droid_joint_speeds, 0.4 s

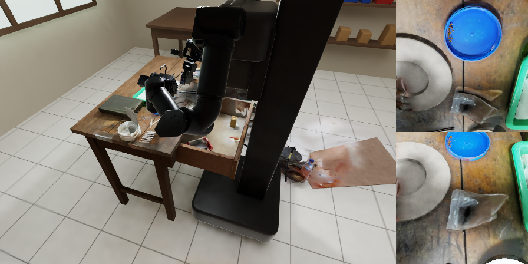R joints 11 -26 10 -122 -122 62 -77, 262 -97 100, 16 44 -89, -3 -89 -45, 73. L joints 2 43 -24 -122 123 49 58, 268 81 102, 13 -54 -83, -2 -84 54, 73. Camera -142 873 687, 24 -70 -68, -95 -32 -1

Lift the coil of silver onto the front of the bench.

[-0.26, -0.26, 0.27, 0.07, -0.35, -0.22, -0.10, 0.16, -0.23, 0.01, -0.12, 0.13, 0.34, 0.05, 0.21, 0.16]
